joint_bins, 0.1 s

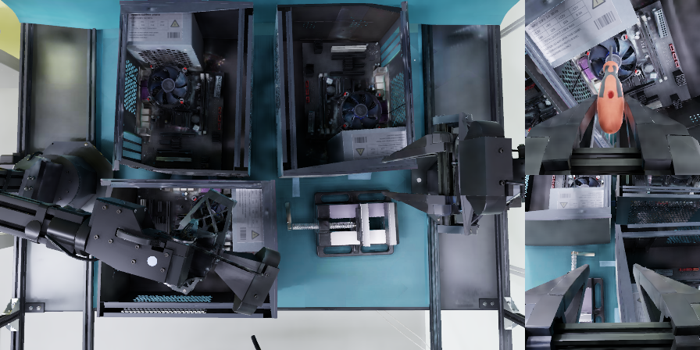R joints 1 -41 25 -1 61 1, -1 -186 357, 0 71 -70, 100 0 -1, 42. L joints -15 3 -7 1 92 12, -92 98 259, 2 -3 -100, -89 46 -3, 22. Camera -19 14 830, 5 -2 -100, -1 -100 2

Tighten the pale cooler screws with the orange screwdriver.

128 128 128 128 128 128 153 127 127 130 128 126 118 0
